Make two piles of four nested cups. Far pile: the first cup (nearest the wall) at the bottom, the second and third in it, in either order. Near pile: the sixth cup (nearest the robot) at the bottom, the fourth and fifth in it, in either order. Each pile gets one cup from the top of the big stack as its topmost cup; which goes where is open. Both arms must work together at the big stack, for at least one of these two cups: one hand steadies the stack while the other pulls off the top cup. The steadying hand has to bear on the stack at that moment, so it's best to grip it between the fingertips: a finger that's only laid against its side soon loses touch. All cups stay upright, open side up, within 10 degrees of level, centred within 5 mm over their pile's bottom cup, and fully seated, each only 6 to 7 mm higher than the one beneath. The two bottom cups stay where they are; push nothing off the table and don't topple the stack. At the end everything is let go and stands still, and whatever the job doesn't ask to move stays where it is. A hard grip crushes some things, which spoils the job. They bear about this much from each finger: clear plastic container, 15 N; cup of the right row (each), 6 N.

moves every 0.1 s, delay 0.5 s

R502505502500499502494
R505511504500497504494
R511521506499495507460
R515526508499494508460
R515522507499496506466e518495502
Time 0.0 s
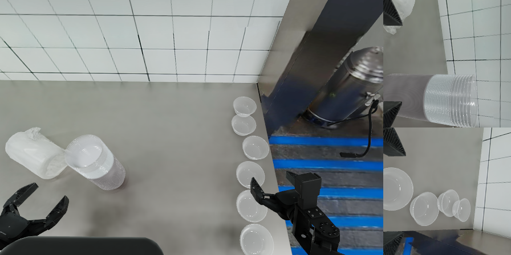C557 R563658308484557581598500519108e549645184 L397656297532525591594502466109e393610160

R512518506499497506460e519494501
R511517505499496505460
R510516504500497505466
R507511505500498504481
R505509504500498503493
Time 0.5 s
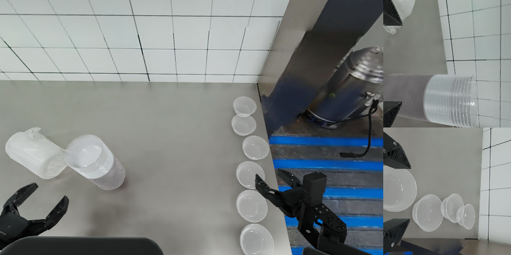C557 R566667311471555578596511527067e552645186 L397656297532525591594502466109e393610160

R503506504500498502500e511496502
R502506502500498502493e511495501
R503506501500498501493
R502507501499499502495
R502506502499499502500
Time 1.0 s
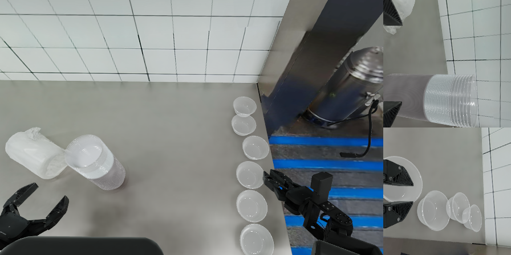C557 R570674313463553576593518532024e557644187 L397656297532525591594502466109e393610160

R502504503500498502500
R500502502
hold
hold
hold
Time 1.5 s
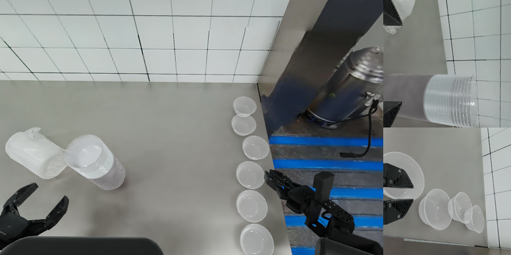C557 R572677313460552575592522534018e561643188 L397656297532525591594502466109e393610160

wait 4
R498504505
R496509510
R495515514
R495518515
R496515511
R497510507
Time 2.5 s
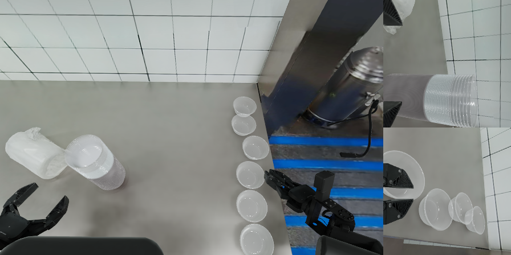C557 R571678315458551575591523535018e561643190 L397656297532525591594502466109e393610160

R499505503500501500488
R500502501500501500488
R501501500500500500492
hold
hold
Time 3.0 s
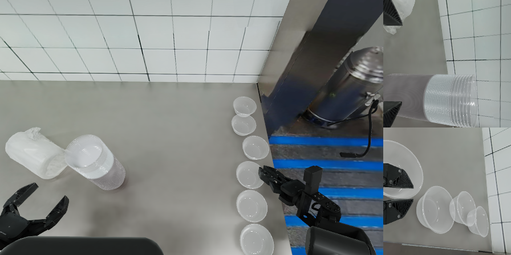C557 R569685320458552575591523536016e561645194 L397656297532525591594502466109e393610160

hold
hold
R501493500
R501486500
R500470498
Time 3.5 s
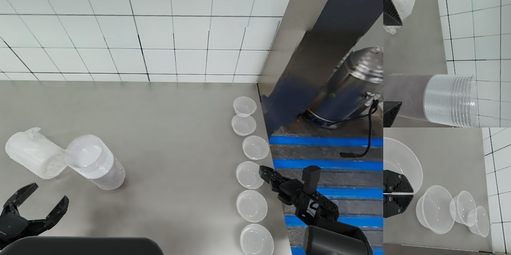C557 R569685321458551575591523535004e561645195 L397656297532525591594502466109e393610160

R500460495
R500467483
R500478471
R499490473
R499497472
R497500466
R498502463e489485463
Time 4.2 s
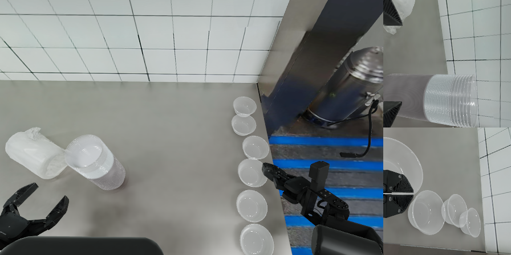C557 R569672318458551575591522536004e562643192 L397656297532525591594502466109e393610160

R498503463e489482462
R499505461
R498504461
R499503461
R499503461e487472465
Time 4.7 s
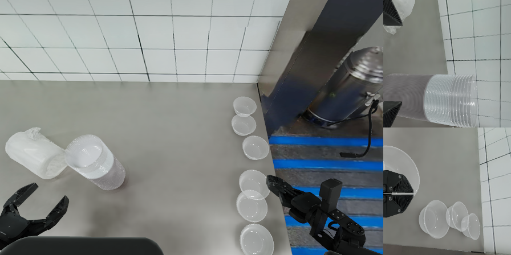C557 R567669303458551575591523536003e557639179 L397656297532525591594502466109e393610160

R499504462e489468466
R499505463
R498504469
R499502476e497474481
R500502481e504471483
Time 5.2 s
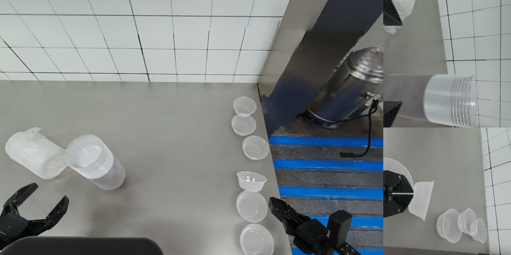C557 R566669285458550575591522536003e549630163 L397656297532525591594502466109e393610160

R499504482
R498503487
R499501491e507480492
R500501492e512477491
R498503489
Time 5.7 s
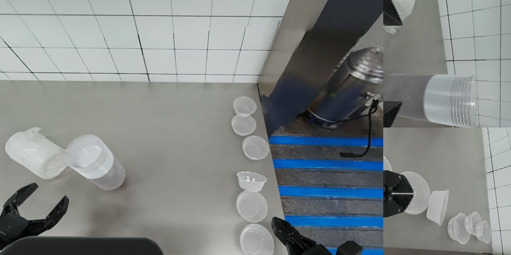C557 R566670271458551575591522535003e546618152 L397656297532525591594502466109e393610160

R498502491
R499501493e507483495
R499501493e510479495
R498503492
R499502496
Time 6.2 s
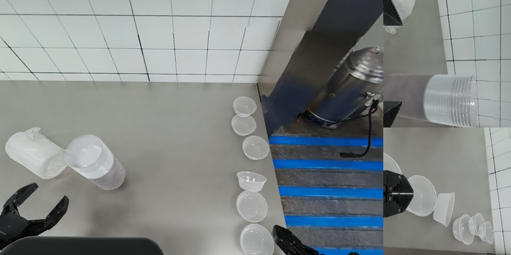C557 R566671266458551575591522536003e549609148 L397656297532525591594502466109e393610160

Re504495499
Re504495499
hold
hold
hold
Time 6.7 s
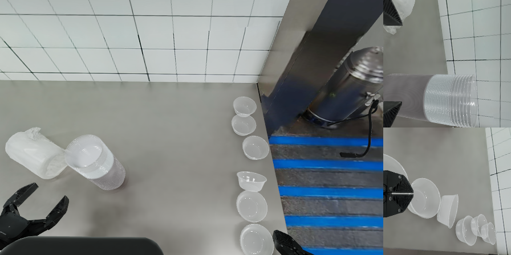C557 R566671264458551575591522535003e551604146 L397656297532525591594502466109e393610160

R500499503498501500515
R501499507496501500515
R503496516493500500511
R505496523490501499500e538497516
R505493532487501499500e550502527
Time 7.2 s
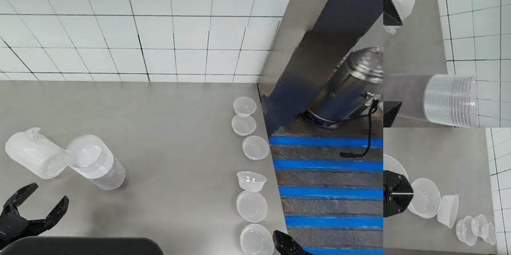C557 R565671264458551575591522535003e553603147 L397656297532525591594502466109e393610160

R504493535484501499500
R504491526492500498500
R505490528493500498500
R507496531486502500500
R506490529493500498500
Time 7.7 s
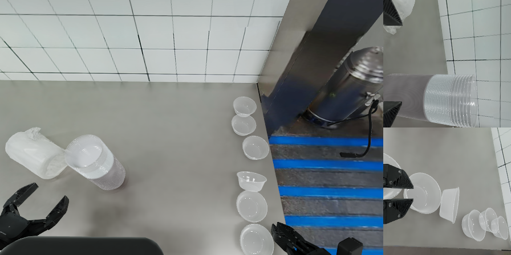C557 R567672271460564566592531526017e565603154 L397656297532525591594502466109e393610160

R507490529492501498500
R506495531485502500500
R507492528492500499500
R507498526491501499500
R504505529485503501500
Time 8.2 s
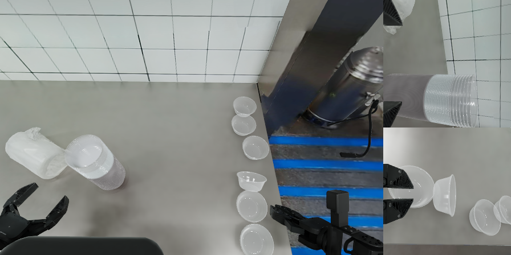C557 R569670285462576553592534518017e586606175 L397656297532525591594502466109e393610160

R507502524491501499500
R507507519491501498500
R502511521488502500500
R507510522489501497500
R507509508493500497500
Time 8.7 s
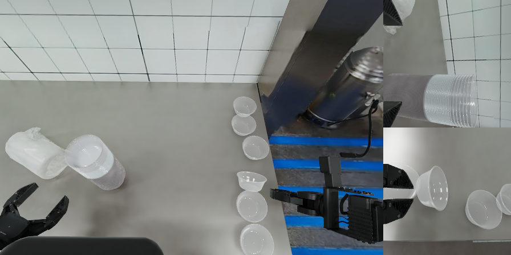C557 R570669298462585535592539505017e599598200 L397656297532525591594502466109e393610160

R504509505494500498500
R502509509494501500500
R503508510494501499500
R503508506495501499500
R502506505496500499500
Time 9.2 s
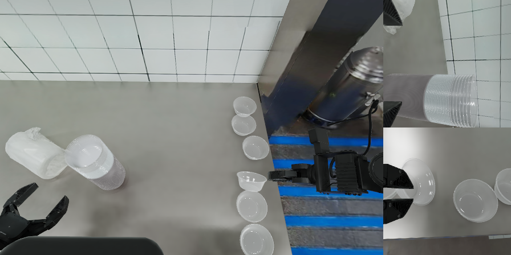C557 R572672307464590523593538498017e604576225 L397656297532525591594502466109e393610160

R501504504
R500503505498500499500
R500503506497501500500
R500503507
R501503505498500500500
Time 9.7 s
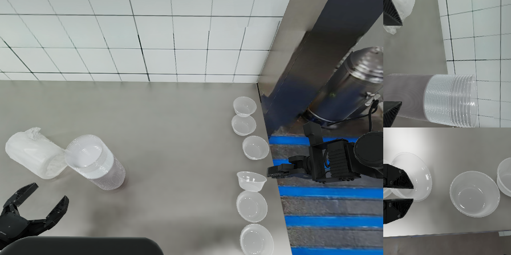C557 R572675311463592515592538492017e600568238 L397656297532525591594502466109e393610160

R500502503
R500500502
hold
hold
hold
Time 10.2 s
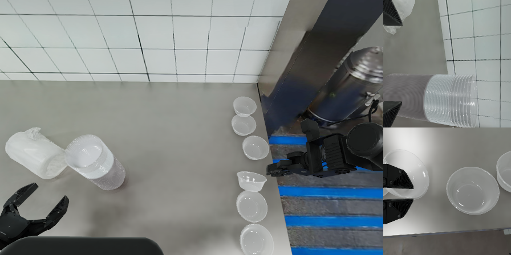C557 R573677313463592512592538490017e598566244 L397656297532525591594502466109e393610160

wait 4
R497507502
R495514504
R496511502
R498510500
R498510501
R498510499
R498508499
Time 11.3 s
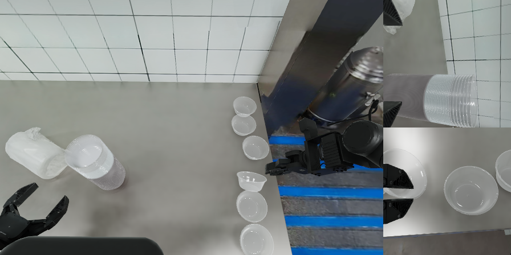C557 R572679315464592512592538490017e596567247 L397656297532525591594502466109e393610160

R498507499
R499505500
R499505499
R499505499
R499506498
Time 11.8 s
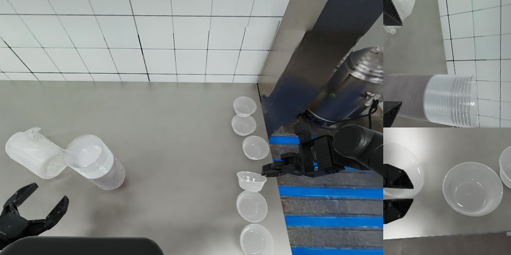C557 R571684315464592512592537490017e596568249 L397656297532525591594502466109e393610160

R500504499500500499489
R500502499500500499489
R499500500500500500492
hold
hold
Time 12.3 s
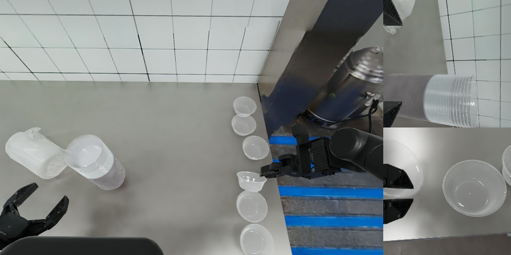C557 R570686314463592512592538490017e595569250 L397656297532525591594502466109e393610160

hold
hold
hold
hold
hold
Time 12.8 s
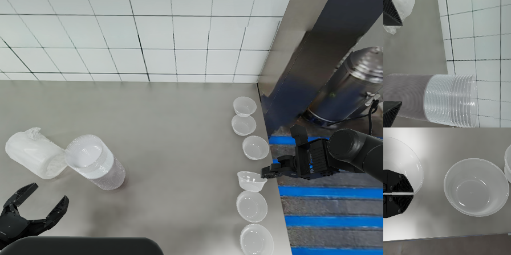C557 R570687314464593511592537490005e596569249 L397656297532525591594502466109e393610160

hold
R500495502502499500500
R500490503503499500500
R501481505508499500500
R501474505512498499500
R499471502516497500500
R497470500519497501500
R495476488520497501500
R493480479521497501500
R491485473519498502500
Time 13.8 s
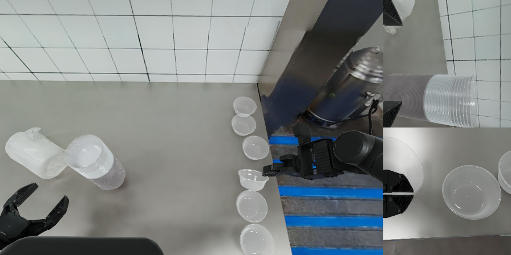C557 R571681315465592519593536496005e599573238 L397656297532525591594502466109e393610160

R492488471517498502500
R495493472513499501500
R496498468512499501500
R497498466513498500500
R497501464510499500500
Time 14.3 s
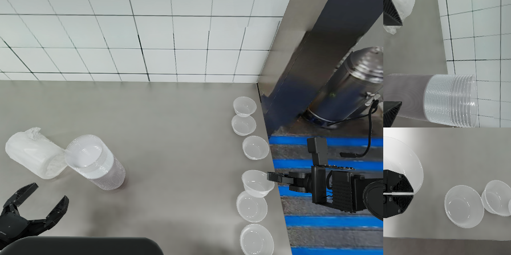C557 R569670305463580548593533516005e599596199 L397656297532525591594502466109e393610160

R497503464509499500500
R497505463508499500500
R496507460507500500500
R496505474504500501500e470496475
R497506477503500501500e474497481
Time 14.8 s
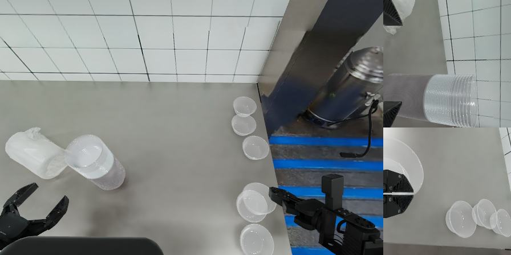C557 R567668290461566564592528527005e582607170 L397656297532525591594502466109e393610160

R498503479505500500500
R498507476503501501500
R498506480502500500500
R499505484502500500500
R499504488
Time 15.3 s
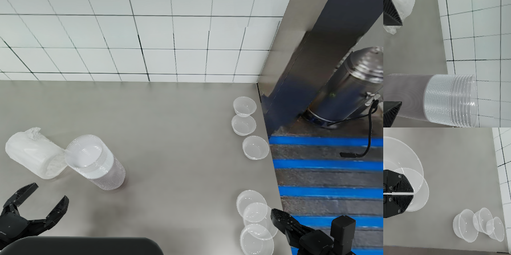C557 R566668278459559570591524533005e567604154 L397656297532525591594502466109e393610160

R499503490501500500500
R498502492
R499503492501500500500
R499502493e500490497
R499503492501501501500e502489497
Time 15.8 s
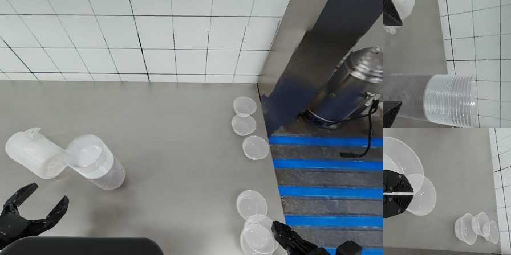C557 R566670269459555573591523534005e559602148 L397656297532525591594502466109e393610160

R498503492
R499503494
R499501497
hold
hold
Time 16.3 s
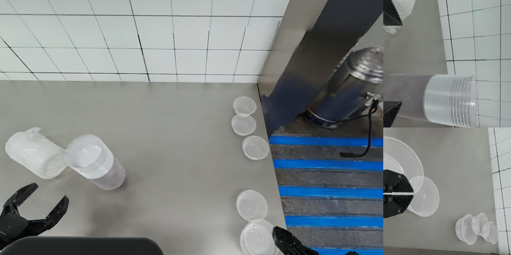C557 R565671266459553574591521535005e556599147 L397656297532525591594502466109e393610160

hold
R500509500500500499500
R501516501
R501522502
R500525502500500499500
R500520502
R499512502e508504505
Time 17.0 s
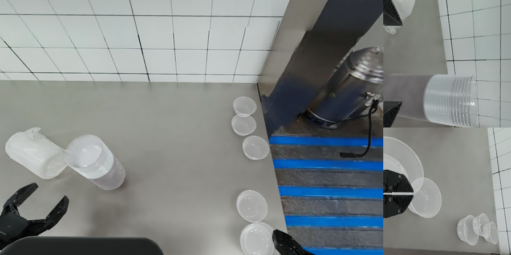C557 R565673264459554574591521535005e556599147 L397656297532525591594502466109e393610160

R500505502501499500513e507500503
R499502500500499500513
R500501500500500500510
hold
hold
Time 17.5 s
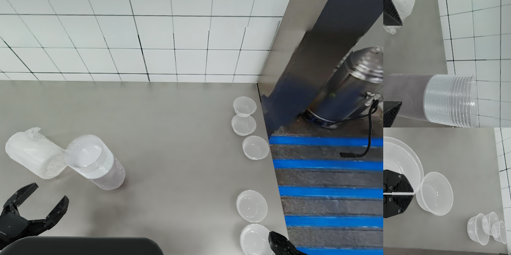C557 R566682265460554574592520534005e557603148 L397656297532525591594502466109e393610160

hold
hold
R500495501
R500491502
R503486509
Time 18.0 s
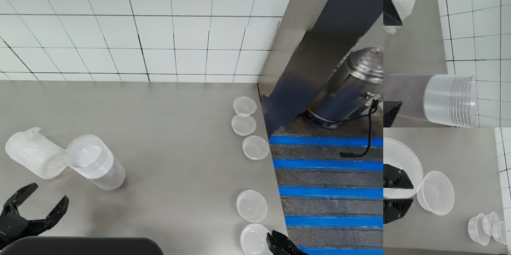C557 R566683264460554574591521535017e559603149 L397656297532525591594502466109e393610160

R506485516500500501500
R507489522
R507495522501500500500
R505498519
R505499515501500501500
R504499512
R502500508
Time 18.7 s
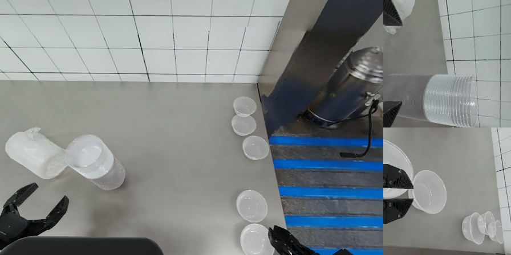C557 R567678270459554574591522535017e562603151 L397656297532525591594502466109e393610160

R501500506
R502500506
R502500507
R502500507
R501501506501500501500
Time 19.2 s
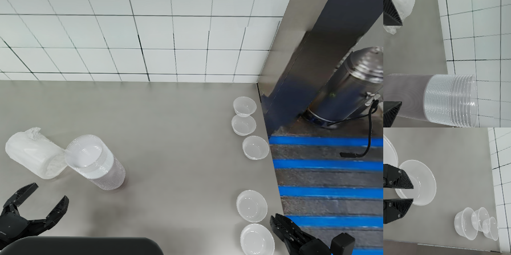C557 R569677277459553574591522535017e567607155 L397656297532525591594502466109e393610160

R501501505
R500500502
hold
hold
hold
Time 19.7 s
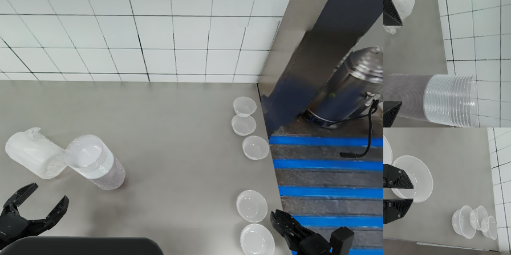C557 R570678280459552575591522535017e568608157 L397656297532525591594502466109e393610160

R498502506
R496504511
R493508520
R491511526
R491512523
R493512517
R496510510
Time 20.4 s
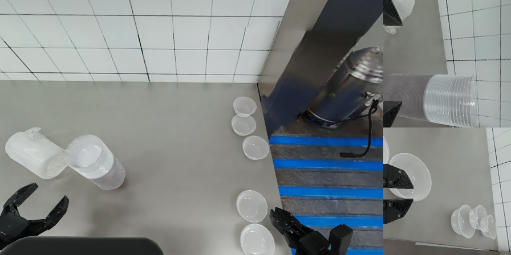C557 R570679282458552575591522535017e570611159 L397656297532525591594502466109e393610160

R498507506
R500504503500500500489
R500501501500500500489
R500500501500500500493
hold
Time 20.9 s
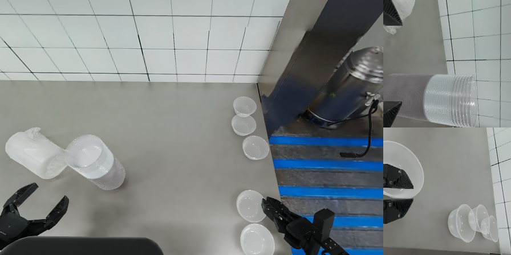C557 R566684292458551575591523535017e573616165 L397656297532525591594502466109e393610160

hold
hold
hold
R500491500
R500483500
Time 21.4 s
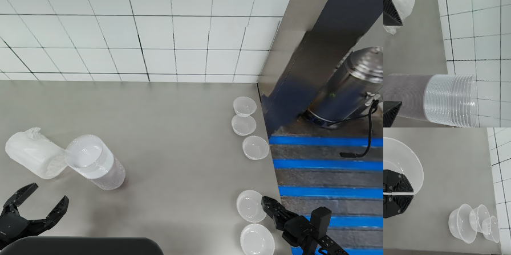C557 R566685292458551575591523535005e573617166 L397656297532525591594502466109e393610160

R501469496
R501460490
R502469478
R502484468e476484473
R502493466e474486475
R502495469
R502499471
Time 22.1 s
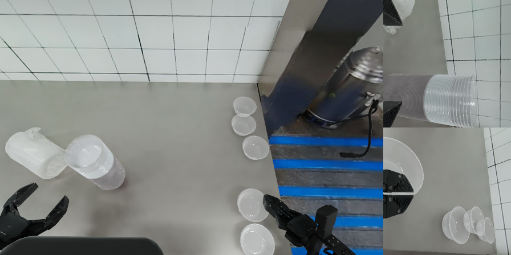C557 R566674291458551575591524535005e572613162 L397656297532525591594502466109e393610160

R502502474
R502502479
R502502483
R502501488
R501501490
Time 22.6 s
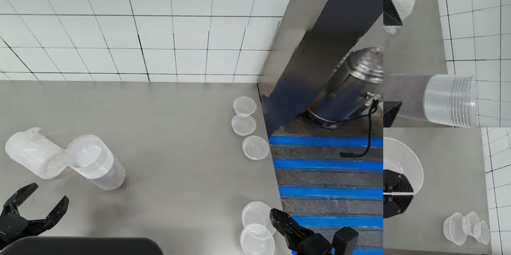C557 R566669276457551575591523536005e563606152 L397656297532525591594502466109e393610160

R501500491
R501500491e500489496
R502501492e502488497
R500502491
R499501492
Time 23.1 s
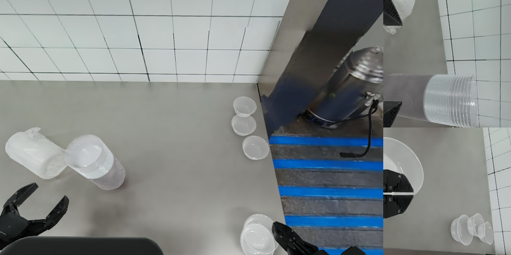C557 R566669269458551575591523536005e558601148 L397656297532525591594502466109e393610160

R500501493
R500501495
R500501497e502494499
Re503495500
hold
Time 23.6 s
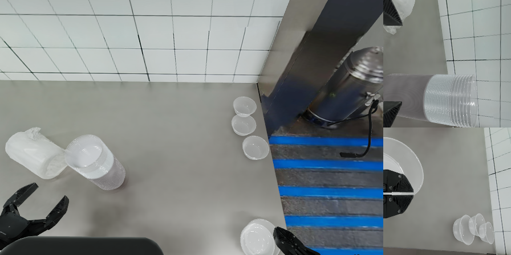C557 R566669265458551575591523535005e557598147 L397656297532525591594502466109e393610160

hold
hold
R500508500
R500516500500500499500
R500523501
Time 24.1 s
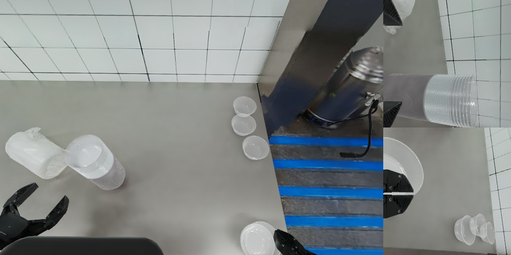C557 R566670264458551575591523535005e557597147 L397656297532525591594502466109e393610160

R500525502
R500520502
R499512502
R500505502500500499513e505500502
R500501501500500499513e505497501
R499500500500500500510
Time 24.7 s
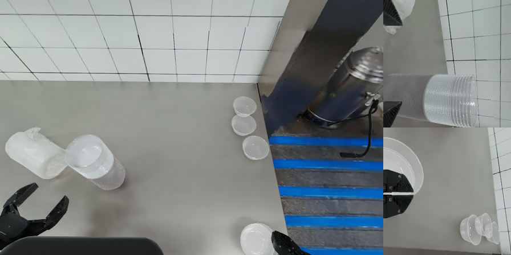C557 R566678264459552575591522535005e558600148 L397656297532525591594502466109e393610160

hold
hold
hold
hold
R500494501
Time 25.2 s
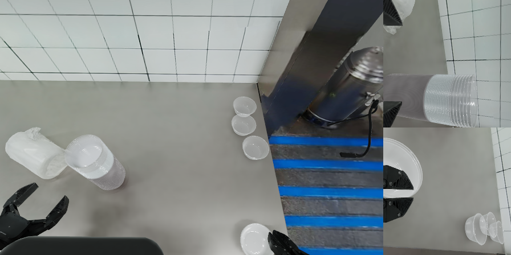C557 R566681264459552575591522535017e559602149 L397656297532525591594502466109e393610160

R500489501
R504486511500502500500
R506485522499504500500
R506489532500505499500
R507495536501506499500
R506498537501506500500
R502498524501503500500
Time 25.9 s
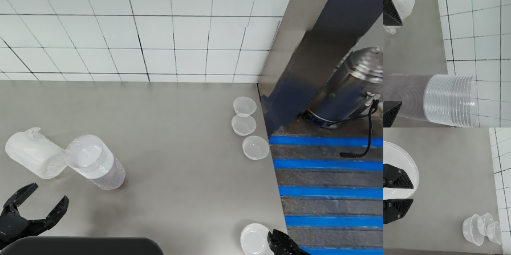C557 R566678266460552575592523533017e560602150 L397656297532525591594502466109e393610160

R502498524501503500500
R506501530500506500500
R506499538501506500500e507528521
R503499526501504500500e502522515
R503498527502505501500
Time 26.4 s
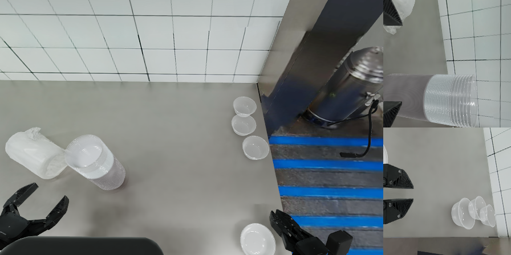C557 R570675281468552579595522524017e565608155 L397656297532525591594502466109e393610160

R506501532501506501500
R506499538501506500500
R504498527501504500500
R502498527501504500500
R506502532500506500500
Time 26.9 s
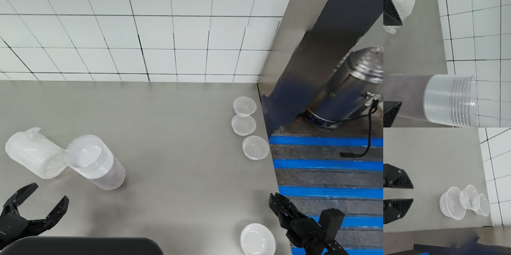C557 R573677295477552582597522514017e568617163 L397656297532525591594502466109e393610160

R505498538501506501500
R504498526501504500500
R503498524501503500500
R505501523500504500500
R503499524500504500500e496516522
